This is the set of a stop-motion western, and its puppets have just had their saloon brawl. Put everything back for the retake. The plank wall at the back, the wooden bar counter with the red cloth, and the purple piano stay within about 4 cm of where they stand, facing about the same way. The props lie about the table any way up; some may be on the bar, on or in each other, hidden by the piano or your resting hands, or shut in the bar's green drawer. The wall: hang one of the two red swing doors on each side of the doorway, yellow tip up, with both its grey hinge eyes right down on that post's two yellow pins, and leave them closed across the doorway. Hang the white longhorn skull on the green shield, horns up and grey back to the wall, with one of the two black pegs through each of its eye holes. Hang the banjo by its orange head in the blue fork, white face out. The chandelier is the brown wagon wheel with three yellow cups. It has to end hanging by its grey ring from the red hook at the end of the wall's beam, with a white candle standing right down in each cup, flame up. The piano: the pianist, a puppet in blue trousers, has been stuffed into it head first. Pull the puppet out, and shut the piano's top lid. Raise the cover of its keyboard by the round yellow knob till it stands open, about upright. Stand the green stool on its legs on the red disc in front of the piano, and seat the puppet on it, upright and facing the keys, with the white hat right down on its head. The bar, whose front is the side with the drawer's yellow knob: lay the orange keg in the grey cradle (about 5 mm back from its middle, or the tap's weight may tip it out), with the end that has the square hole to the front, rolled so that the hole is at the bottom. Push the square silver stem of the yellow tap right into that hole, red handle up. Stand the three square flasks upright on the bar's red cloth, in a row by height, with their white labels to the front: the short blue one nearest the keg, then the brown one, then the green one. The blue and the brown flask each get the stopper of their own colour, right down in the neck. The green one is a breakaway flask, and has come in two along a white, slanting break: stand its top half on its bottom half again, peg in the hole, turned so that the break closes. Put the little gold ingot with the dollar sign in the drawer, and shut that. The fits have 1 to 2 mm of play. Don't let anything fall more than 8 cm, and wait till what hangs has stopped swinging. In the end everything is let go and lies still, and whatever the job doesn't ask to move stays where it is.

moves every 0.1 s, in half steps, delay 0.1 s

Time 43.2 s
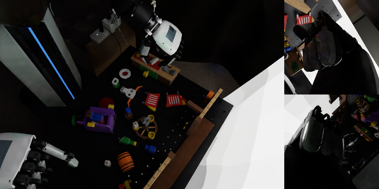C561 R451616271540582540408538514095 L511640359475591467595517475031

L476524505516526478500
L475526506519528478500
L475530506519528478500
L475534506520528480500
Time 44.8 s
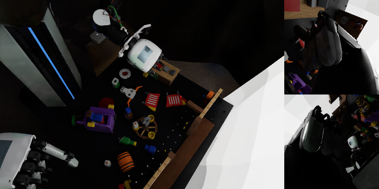C561 R451616271540582540408538514095 L505655363500600500581500441031

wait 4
L496514498500498503500
L492524496
L492526496500498500500
L493518498
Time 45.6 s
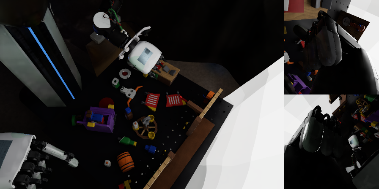C561 R451616271540582540408538514095 L504657362499600499582500443031

L495516496
L496516498
L496518498500500503500
L497512500
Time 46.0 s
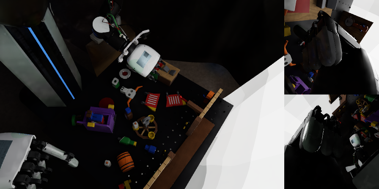C561 R451616271540582540408538514095 L504660362500600499582500443031

L499510498
L500512500
L499510498
L497506500
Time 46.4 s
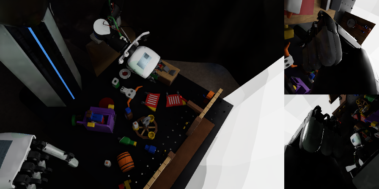C561 R451616271540582540408538514095 L504662362499600499582500443031

hold
hold
hold
L500500500500500500471
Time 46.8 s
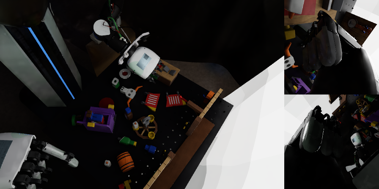C561 R451616271540582540408538514095 L504663362499600499582501443031

L500500500500500500471
L500500500500500500482
L500500500500500500490
L500500500500500500490
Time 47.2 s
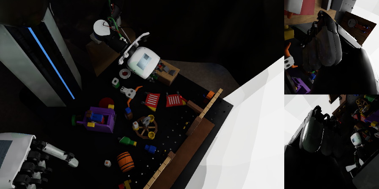C561 R451616271540582540408538514095 L504663361499600499582500443015

L500500500500500500489
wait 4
L493500490
L486498481502500499490
L477498470
L473500468
L479500476
